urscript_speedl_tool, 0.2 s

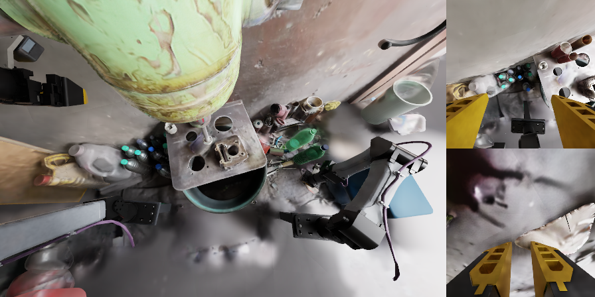R 521 885 114, 0 100 0, 76 0 -64, 24. L -409 233 238, 2 88 48, 100 1 -5, 93. Camera 551, -3 93 37, 100 3 0

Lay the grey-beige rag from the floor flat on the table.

speedl(in_tool([-0.002, 0.000, -0.007, 0.00, 0.00, 0.00]), a=5) # right
rq_move(188) # right
speedl(in_tool([0.000, 0.000, 0.000, 0.00, 0.00, 0.00]), a=5) # left
rq_move(0) # left
